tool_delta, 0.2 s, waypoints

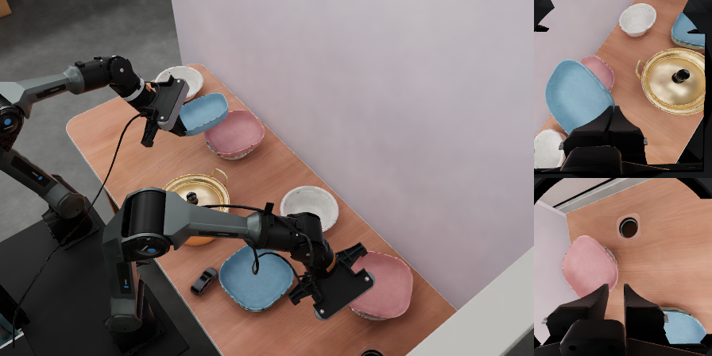R 133 966 467, 33 94 5, -82 31 -48, 25. L -206 928 851, 52 85 4, -30 22 -93, 3. Camera 1086, 0 79 61, 100 0 0

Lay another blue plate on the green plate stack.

R500500500500499499501 L548545491494498525497
